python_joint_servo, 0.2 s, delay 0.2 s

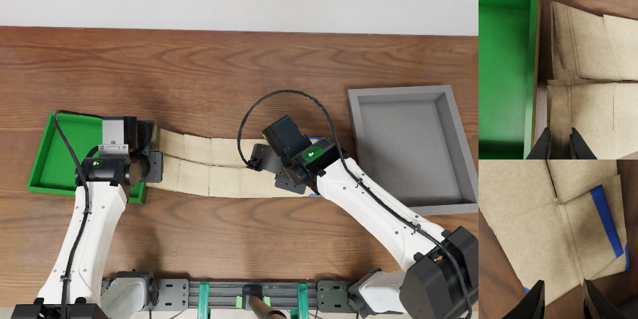R joints 36 92 66 -51 11 -40, 287 -83 113, 29 -3 -96, 92 -26 29, 26. L joints 0 74 51 -44 3 3, 290 248 125, 39 -5 -92, -4 -100 3, 12. Camera 43 51 885, 32 -2 -95, 1 -100 2
right.servo_j([0.632, 1.598, 1.153, -0.893, 0.192, -0.704])
right.gripper.move(0.026)
left.servo_j([0.002, 1.284, 0.885, -0.771, 0.059, 0.048])
left.gripper.move(0.012)

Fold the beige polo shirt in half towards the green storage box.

right.servo_j([0.387, 1.286, 0.958, -0.995, 0.131, -0.285])
left.servo_j([0.379, 1.434, 1.071, -0.832, 0.207, 0.485])
left.gripper.move(0.000)
